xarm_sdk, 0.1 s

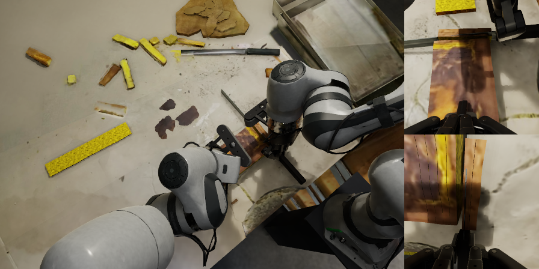R 263 -264 50, -32 5 -95, 1 -100 -6, 17. L 345 -134 57, -4 -49 -87, -100 8 0, 1. Camera 233 58 943, 24 -19 -95, -61 -79 0
right.set_servo_cartesian([263.5, -264.5, 49.6, -176.5, 18.4, 1.9])
right.set_gripper_position(163)
left.set_servo_cartesian([345.0, -133.9, 57.3, -179.9, -29.2, -94.5])
left.set_gripper_position(8)

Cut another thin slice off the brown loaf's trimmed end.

right.set_servo_cartesian([266.7, -260.2, 50.7, -179.1, 18.1, 2.0])
right.set_gripper_position(0)
left.set_servo_cartesian([346.3, -140.8, 54.6, -179.9, -29.7, -92.5])
left.set_gripper_position(4)
